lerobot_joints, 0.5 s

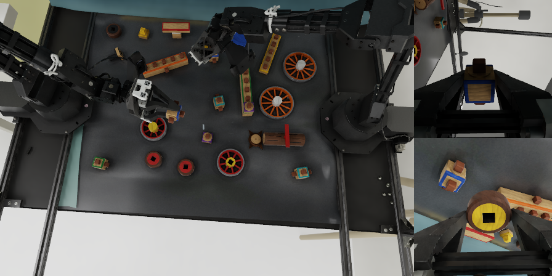R joints -17 21 1 -9 49 -152, 173 16 105, 21 28 -94, -76 65 2, 51. L joints -10 -10 62 0 -47 -93, -70 76 205, -18 -98 -9, 4 -10 99, 30. Camera -307 -14 811, 27 1 -96, 7 -100 1
{"right_j1.pos": -17.1, "right_j2.pos": 20.7, "right_j3.pos": 0.9, "right_j4.pos": -9.2, "right_j5.pos": 49.2, "right_j6.pos": -151.6, "right_grip.pos": 78, "left_j1.pos": -10.4, "left_j2.pos": -10.5, "left_j3.pos": 62.4, "left_j4.pos": 0.1, "left_j5.pos": -46.8, "left_j6.pos": -92.7, "left_grip.pos": 47}

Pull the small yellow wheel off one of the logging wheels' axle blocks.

{"right_j1.pos": -16.2, "right_j2.pos": 38.0, "right_j3.pos": -17.9, "right_j4.pos": 0.1, "right_j5.pos": 70.1, "right_j6.pos": -151.8, "right_grip.pos": 14, "left_j1.pos": -10.5, "left_j2.pos": -9.3, "left_j3.pos": 62.2, "left_j4.pos": 0.8, "left_j5.pos": -47.2, "left_j6.pos": -93.5, "left_grip.pos": 0}
